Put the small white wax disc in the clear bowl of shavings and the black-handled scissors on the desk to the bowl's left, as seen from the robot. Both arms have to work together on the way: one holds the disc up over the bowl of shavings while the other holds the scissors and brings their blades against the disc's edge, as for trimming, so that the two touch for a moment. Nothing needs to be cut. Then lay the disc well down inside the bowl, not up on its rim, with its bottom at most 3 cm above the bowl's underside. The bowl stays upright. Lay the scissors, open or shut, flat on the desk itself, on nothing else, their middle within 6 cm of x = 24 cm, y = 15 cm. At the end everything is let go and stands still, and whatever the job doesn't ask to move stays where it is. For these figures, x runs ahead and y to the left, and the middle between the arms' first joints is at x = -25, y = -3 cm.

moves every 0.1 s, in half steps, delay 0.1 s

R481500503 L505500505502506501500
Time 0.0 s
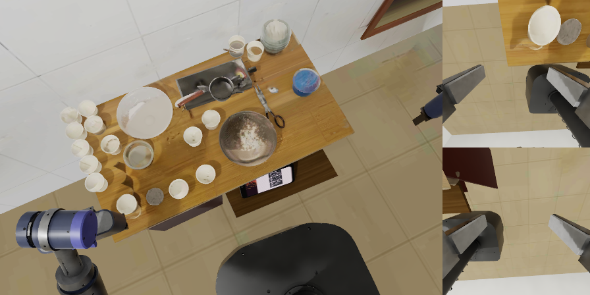C574 R648709331503600500594498533090e673694280 L425709254502600501595498531090e437695198

R464500504 L505500505502512501500
R437500510503500503492 L509500511502522499500
R416500512503500503492 L513500514505528497500
R397500513503498503491 L519500522507536498495
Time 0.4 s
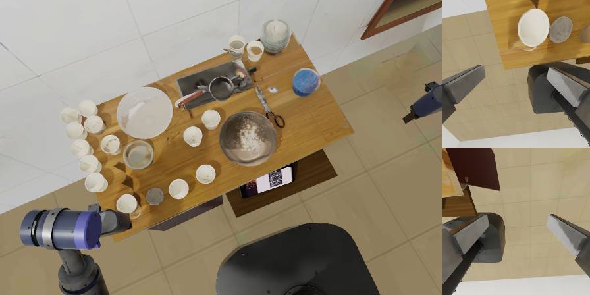C574 R636709333501600502594498533082e666693281 L428709257503600504598496517090e437695198

R384500516503498503493 L524500525509542498495
R379500517504500501491 L526500528509544498500
R379500517506498502493e426482511 L526500528509546498500
R379500517505498504491e429480508 L526500528509546498495
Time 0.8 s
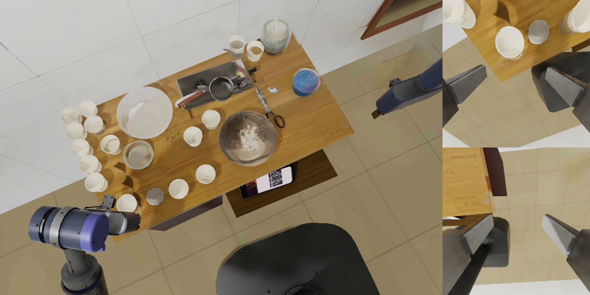C574 R612710337501600505594498534069e650690283 L435708263507599510598495482085e434694198

R382500515503498503492 L526500528509546498495
R380498515503498503490 L525500530509546498495
R379498517503498503493 L525502530509544498500
R379500517503500503491 L526504528509544498500
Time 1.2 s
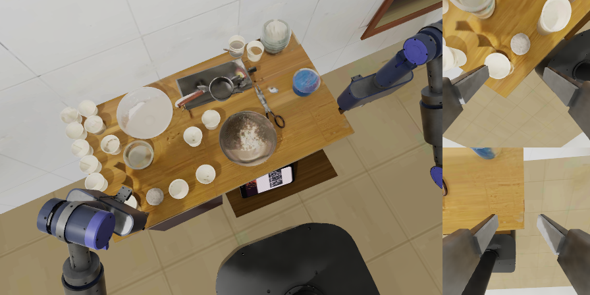C574 R586710340498600508593499535054e634685285 L442709270513598514586496449077e431693198

R379500517503500503493 L526504528507546496500
R380498515505498504491 L522514525507542498495
R380498515505498504493 L519522522507536498495
R380502515503498503492 L511542513504528499500
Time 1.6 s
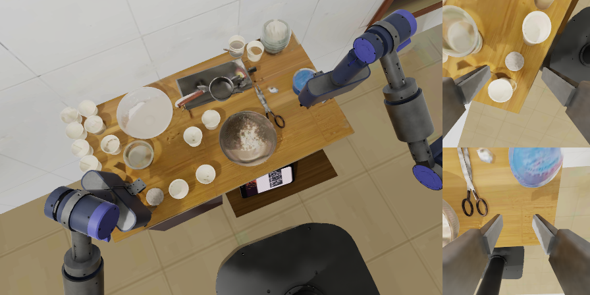C574 R561710344496599511593499536040e619676285 L448711277519597516565499424073e429692198

R382504515503498503494 L504558507502520499500
R397510513 L498562499500510500500
R412518511 L495558495500504500500
R440516508 L494544492
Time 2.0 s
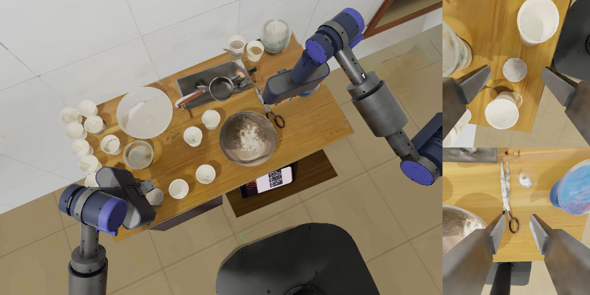C574 R538713348495599513593500537035e607664286 L450724278522596516556501417073e428693193

R460512503 L493530494
R481506501 L493514496
R494502498 L493506494
L495502495
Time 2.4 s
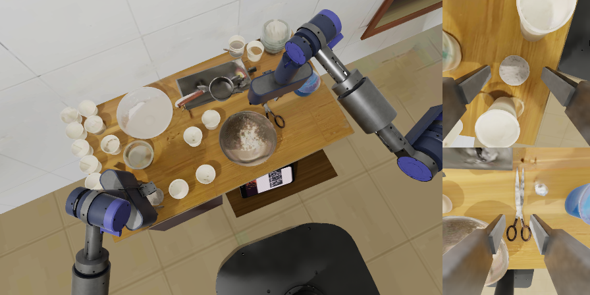C574 R534714348495599513593500537035e604661287 L449726278522596516556501417073e428694191

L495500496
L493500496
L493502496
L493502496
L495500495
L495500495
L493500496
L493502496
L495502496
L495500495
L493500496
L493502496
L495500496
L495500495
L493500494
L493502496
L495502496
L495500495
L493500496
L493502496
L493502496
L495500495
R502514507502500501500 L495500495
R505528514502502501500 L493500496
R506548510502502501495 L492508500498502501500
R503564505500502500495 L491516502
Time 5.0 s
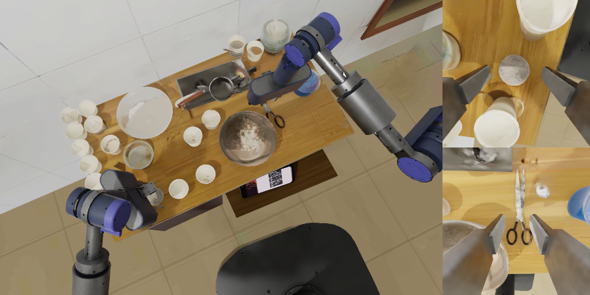C574 R534721350494599514593500536031e605662286 L449728278522596515555500417073e428694191

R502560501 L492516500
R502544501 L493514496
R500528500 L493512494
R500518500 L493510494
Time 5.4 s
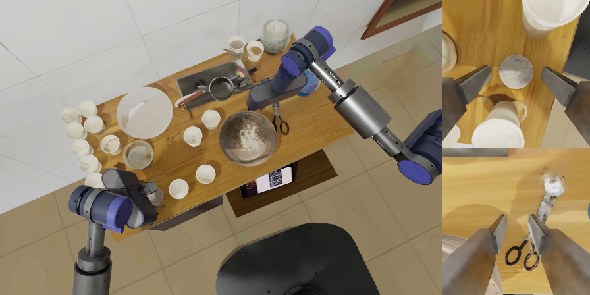C574 R534729350495599514593500536030e606664286 L449730279522596515555501417073e428694190

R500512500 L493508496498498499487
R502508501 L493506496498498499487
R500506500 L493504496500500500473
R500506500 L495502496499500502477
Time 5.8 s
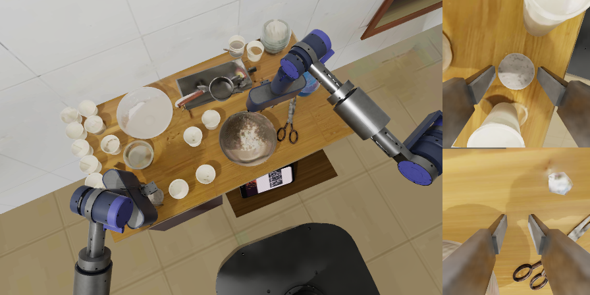C574 R534731350495599514594500535030e606664285 L449731279522596515555501416052e428694190

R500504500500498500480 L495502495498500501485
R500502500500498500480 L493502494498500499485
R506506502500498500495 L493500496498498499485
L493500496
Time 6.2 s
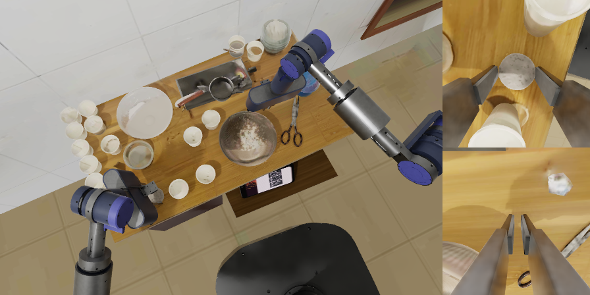C574 R534731350494599514594501535009e606664285 L449731279521596515555501416052e428694190

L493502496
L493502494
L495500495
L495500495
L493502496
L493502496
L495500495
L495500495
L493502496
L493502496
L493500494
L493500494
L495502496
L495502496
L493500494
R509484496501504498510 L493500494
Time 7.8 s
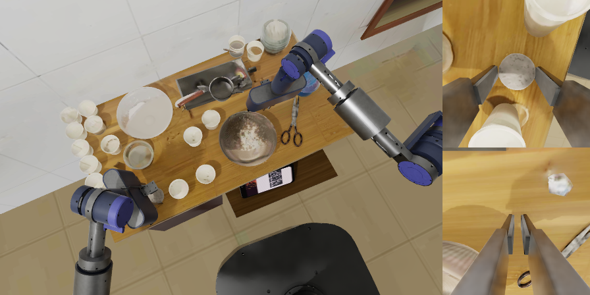C574 R534731350494599514593501536009e607666285 L449731279522596515555501417052e428694190

R519468493502506499510 L493502496
R541474478506518502524 L493502496
R560486465508530502522 L493500496
R576498442510538501533 L493500494
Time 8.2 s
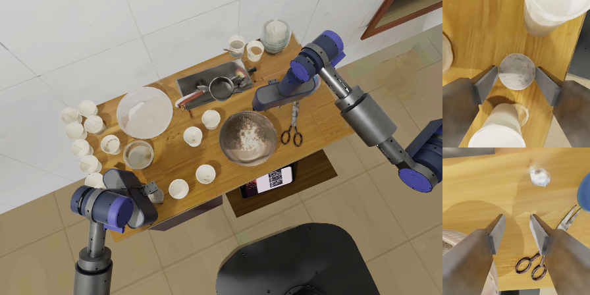C574 R542726346495598518597500523041e611673279 L449731279522596515555501416052e428694190

R580500427513542499527 L495500495
R555506413508530500519e543562435 L495502496
R527508410504520499509e531544446 L493502496
R510506432502512499505 L493500496
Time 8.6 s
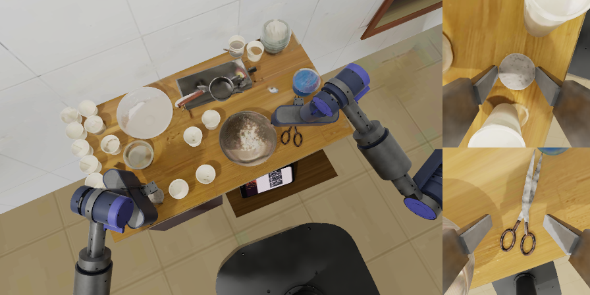C574 R554726330501597525600500498076e618685267 L449731279522596515555501416052e428694190

R503504453502506501500 L493500496
R500502477 L493500494
R502502492e507504506 L497500497
Re506500510
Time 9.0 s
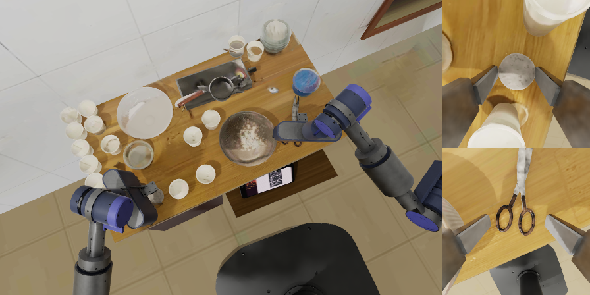C574 R554727323501597526600500495079e620688262 L449731279522597515555501417052e428694190

hold
hold
hold
R496508505
R493514511
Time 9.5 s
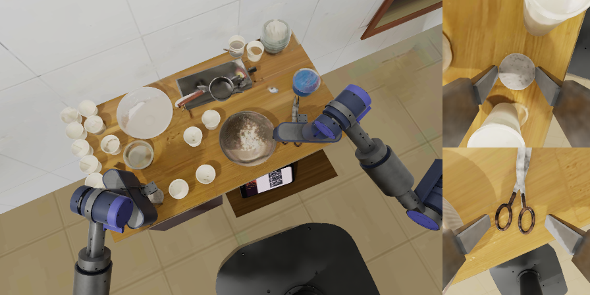C574 R554728324502597526600500495079e620688263 L449731279522597515555500416052e428694190

R496516507
R499516502
R500514500e516504517
R500512500e517504521
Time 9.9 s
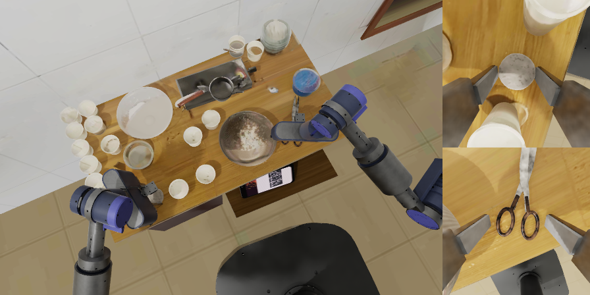C574 R553731324501597525600500495079e621688264 L449731279522597515555500416052e428694190

R501508502500500500488
R501506502500502500488
R503502503500502500472
R502498501500500500476
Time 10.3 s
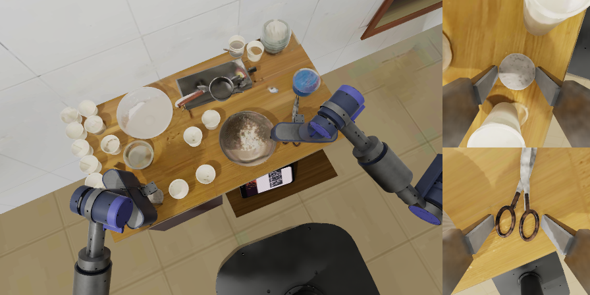C574 R553731325501597526600500495060e623689266 L449731279522597515555500416052e428694190

R506502500500500500483e507502506
R504500499500500500483
R502500501500500500483
hold
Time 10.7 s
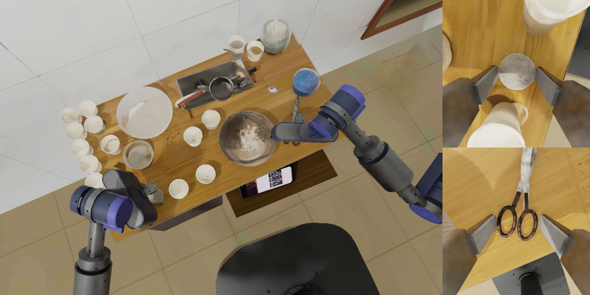C574 R554731325501597526600500495060e623689266 L449731279522597515555500416052e428694190

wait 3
R499490498502498501490 L500482500
R499482496502496501490 L502464501
R502472492502492501490 L505436504502502501490
R501464490504490501490 L507414506
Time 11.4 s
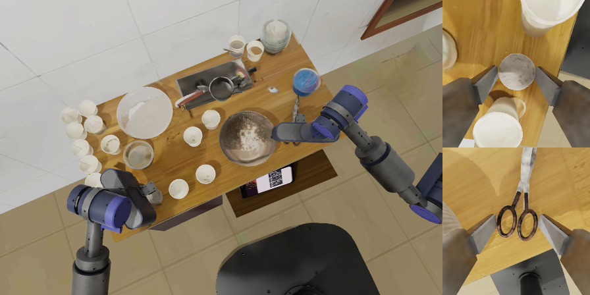C574 R554727324500596527600501498060e624689267 L449724278521597514555500416052e428693194

R501454488504488501490 L519414514500504500490
R502448486504484501490e508496523 L533424522
R497450482506482502490e510498524 L558450539502506501490
R495456482508480500490 L581472551502508499490
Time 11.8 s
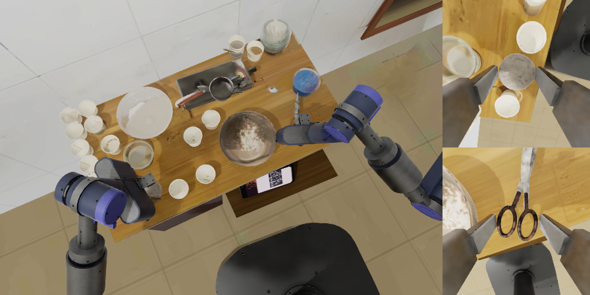C574 R554716320495595531599502511060e625689269 L457709284521597513552500415052e432688207

R488470476508478502490 L596486558501508498490
R483480470508476502490 L603492562500508500490
R477488465510470503490 L607494563502508501490
R470498457512468503490 L607494563502508501490
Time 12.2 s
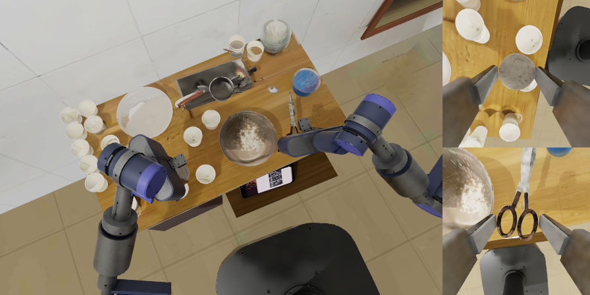C574 R549712313487593535595502531060e627691268 L479708296522597512548500412052e443684220

R469502454512466503490 L605494562500506500490
R469502454510466503490 L607494563501506498490
R472502459509470505490 L607494563502508499490
R473502463509472505490e520508501 L605494562502508501490
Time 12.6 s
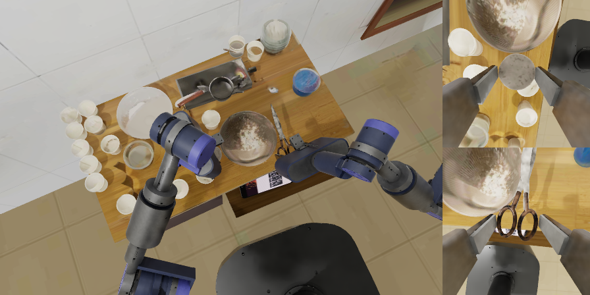C574 R543712305477590538587501550060e631693267 L498707308523597511544500410052e455678230

R479504469508478502490e517506507 L591494554502506501490
R484502477506482500490 L579492545500506500490
R490500485504486501490 L556494532
R493500488502490501490 L541494524e506472522
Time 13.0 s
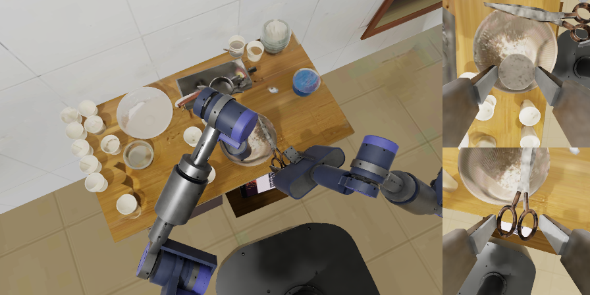C574 R540712300470588538579500562060e633694267 L514706317523597511541500409052e464671237

R497502495 L520498512e492484512
L503498503
hold
hold
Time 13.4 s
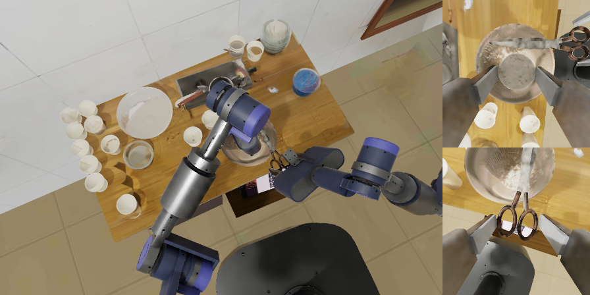C574 R539713299470588538577499563060e634694267 L518706319524597511540501408052e465668240

hold
R495500496
R489498493501500502490
R491500495
R491500495
R491500495
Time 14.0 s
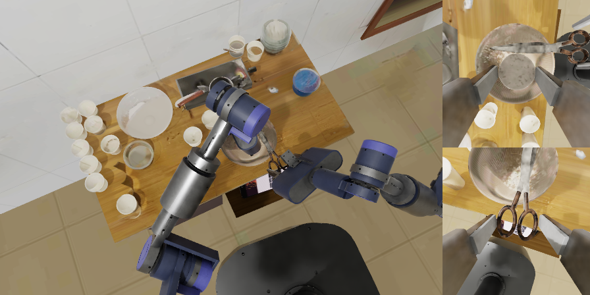C574 R538713298469587538578500563060e633694266 L518706319523597511540500408052e465668240

R491500495
R495500496
hold
hold
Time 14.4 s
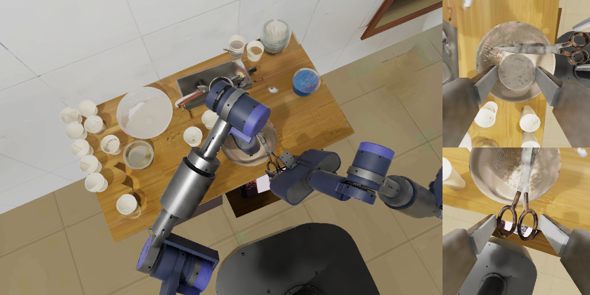C574 R537713298469587538578500562060e633694266 L517706318523597511540501409052e465668240

hold
hold
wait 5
R514496508495500496490
R531494517489500493490
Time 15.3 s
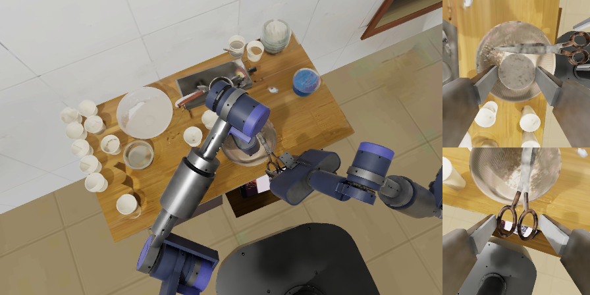C574 R538713297470588537577499564060e632694267 L517706319523597511541501409052e465669240

R548490528487502488490 L501520502
R561488535483502485490 L501540504
R550488530486502490490 L499568504e481516485
R536492520489504493490 L499586504e480520482
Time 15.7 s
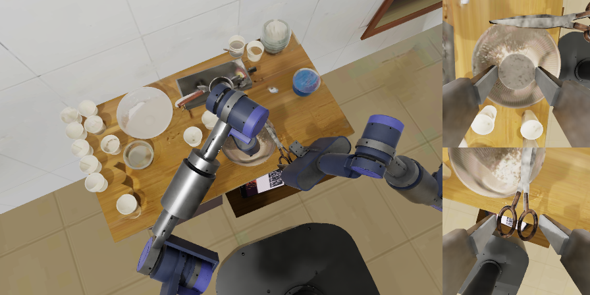C574 R548710303477594527576500564060e632692272 L518713320524596511540501409052e464670238

R518496509495504496490 L496576501
R505500504 L499558498
L501534498
L500518500
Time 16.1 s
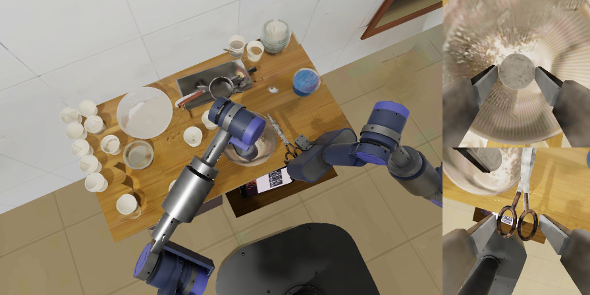C574 R550710304479595525577499564060e632691274 L518726319524597511541500409052e462673235

L500508500
L498506499e485496502
Le485496502
hold
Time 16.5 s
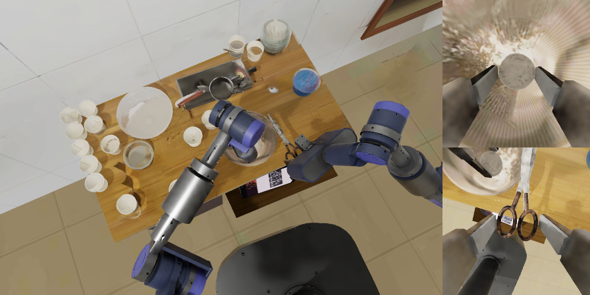C574 R550710304479595525577500564060e632691274 L518728319524597510540500409052e462673235

hold
hold
L500500500500502500514
L500500500500502500508
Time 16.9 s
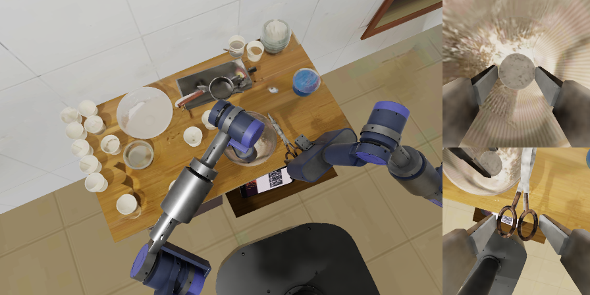C574 R550710304479595525577500564060e632691274 L518728319524597510540500408059e461673235

hold
hold
hold
hold
